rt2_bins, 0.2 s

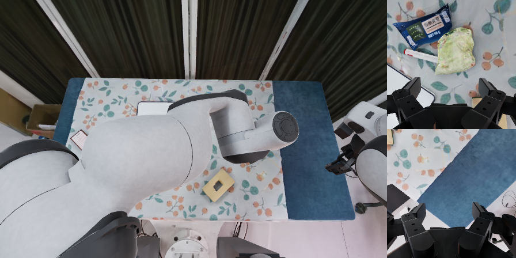R 338 -423 268, 0 0 -100, 67 -74 0, 70. L 429 -183 106, 19 11 -98, -84 -49 -22, 85. Camera 181 -16 858, 38 0 -92, 1 -100 1

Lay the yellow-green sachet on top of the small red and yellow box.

0 128 124 127 128 128 141 45 131 118 124 128 127 130 0
